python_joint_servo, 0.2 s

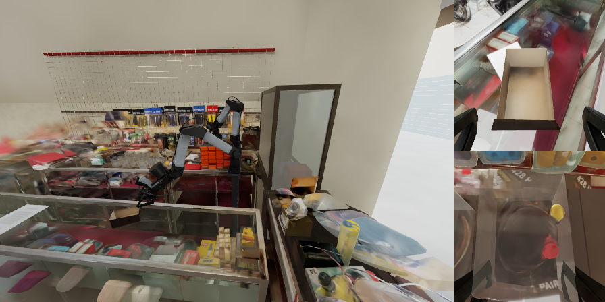R joints -28 85 35 -15 32 48, 214 -376 271, 6 -63 -77, -99 -11 1, 68. L joints 32 144 73 39 4 -1, 490 457 164, 74 40 -54, 49 -87 4, 98. Camera -60 1127 671, 11 -94 -31, -99 -11 -1
right.servo_j([-0.493, 1.488, 0.608, -0.263, 0.551, 0.833])
right.gripper.move(0.068)
left.servo_j([0.566, 2.519, 1.272, 0.679, 0.062, -0.011])
left.gripper.move(0.098)

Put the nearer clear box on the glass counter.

right.gripper.move(0.061)
